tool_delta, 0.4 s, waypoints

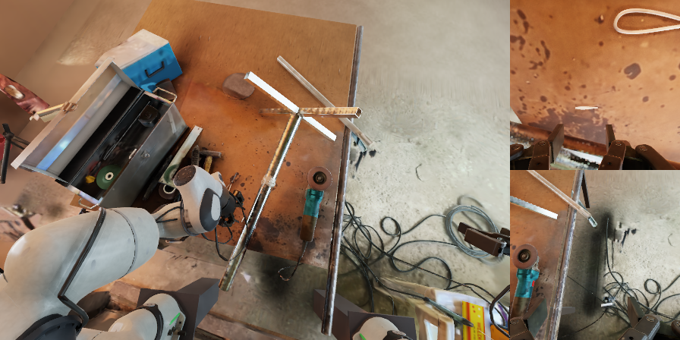R 494 522 38, 3 87 50, 99 4 -12, 88. L -85 868 120, 33 93 -15, 42 0 91, 50. Camera 934, -3 94 33, 100 3 0

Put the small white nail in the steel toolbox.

L504495538500503498501
